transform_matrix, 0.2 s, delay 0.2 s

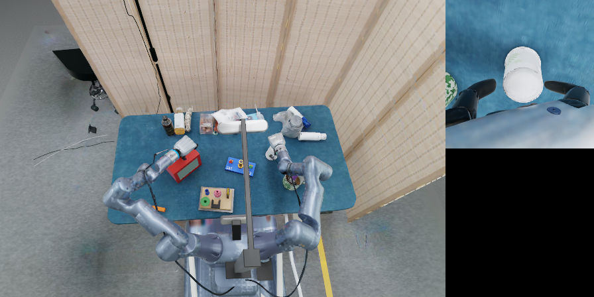R 536 -257 96, -2 0 -100, 98 20 -1, 63, tips -5 85 132, -15 136 148, -20 78 90, -37 79 82, -54 81 72. L 480 215 195, 2 -10 -99, 72 -69 9, 65, tips 3 85 135, 18 137 152, 19 79 82, 36 83 73, 54 83 67. Camera -119 46 1397, 46 -1 -89, -4 -100 -2
right matrix: -0.196 0.980 -0.015 0.536 0.981 0.196 0.003 -0.257 0.006 -0.014 -1.000 0.096; gripper: 0.063; thumb: -0.005 0.085 0.132; index: -0.015 0.136 0.148; middle: -0.020 0.078 0.090; ring: -0.037 0.079 0.082; little: -0.054 0.081 0.072
left matrix: 0.691 0.723 0.022 0.480 0.721 -0.686 -0.104 0.215 -0.060 0.087 -0.994 0.195; gripper: 0.065; thumb: 0.003 0.085 0.135; index: 0.018 0.137 0.152; middle: 0.019 0.079 0.082; ring: 0.036 0.083 0.073; little: 0.054 0.083 0.067

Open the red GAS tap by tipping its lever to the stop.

right matrix: -0.092 0.996 -0.018 0.519 0.993 0.093 0.075 -0.219 0.076 -0.011 -0.997 0.117; gripper: 0.073; thumb: -0.005 0.085 0.131
left matrix: 0.593 0.805 -0.013 0.480 0.790 -0.586 -0.180 0.156 -0.152 0.096 -0.984 0.168; gripper: 0.073; thumb: 0.003 0.086 0.135
